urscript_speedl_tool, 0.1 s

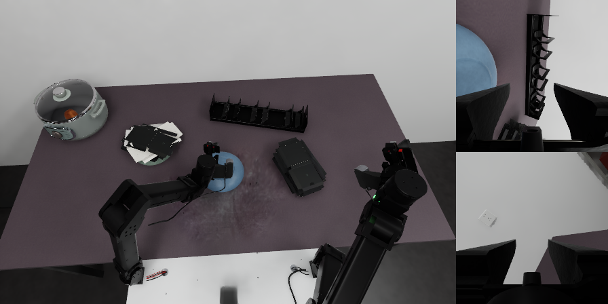R 461 565 342, 57 5 82, 51 76 -41, 44. L -51 868 523, 25 38 89, 2 -92 39, 59. Camera 986, 0 86 51, 100 1 0

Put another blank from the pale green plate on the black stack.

speedl(in_tool([0.003, -0.003, -0.002, 0.00, 0.00, 0.00]), a=5) # right
rq_move(149) # right
speedl(in_tool([0.076, -0.015, -0.004, -0.04, 0.24, -0.12]), a=5) # left
rq_move(110) # left
